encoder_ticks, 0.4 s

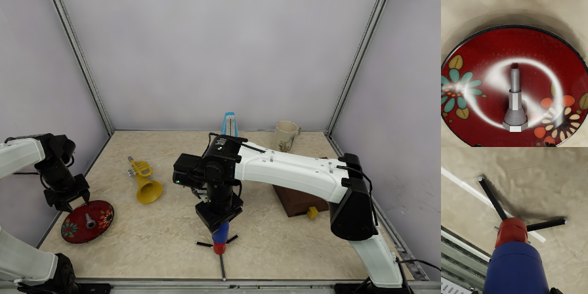R joints 72 128 128 -89 0 34, 131 10 143, -1 2 -100, 62 -79 -2, 47. L joints 12 82 58 -66 0 -30, 224 450 90, 0 0 -100, 68 -74 0, 37. Camera -170 7 659, 77 0 -64, 0 -100 0
2870,3500,3503,1031,2047,2436,47,2190,2976,2707,1293,2048,1706,37

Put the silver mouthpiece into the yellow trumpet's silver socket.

2876,3522,3521,1018,2045,2448,2,2190,2976,2707,1293,2048,1706,36
